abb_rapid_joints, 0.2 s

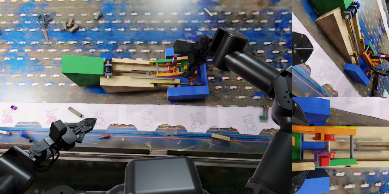R joints -92 -33 109 -73 -42 20 54, 539 -98 129, -2 41 -91, 100 6 0, 84. L joints -71 125 -107 -144 53 5 -18, 269 280 202, 53 -54 -65, -71 -70 0, 0. Camera 153 -7 1102, 24 7 -97, 1 -100 -7
T_ROB_R: MoveAbsJ [-92.2,-33.1,109.0,-73.4,-42.4,19.9,53.5], vmax, fine, tool0;
T_ROB_R: g_MoveTo 83.9;
T_ROB_L: MoveAbsJ [-70.6,125.0,-107.2,-144.0,52.7,4.5,-17.5], vmax, fine, tool0;
T_ROB_L: g_MoveTo 0.0;

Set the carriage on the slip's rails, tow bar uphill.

T_ROB_R: MoveAbsJ [-89.7,-31.8,109.4,-71.1,-41.7,18.2,52.4], vmax, fine, tool0;
T_ROB_R: g_MoveTo 69.8;
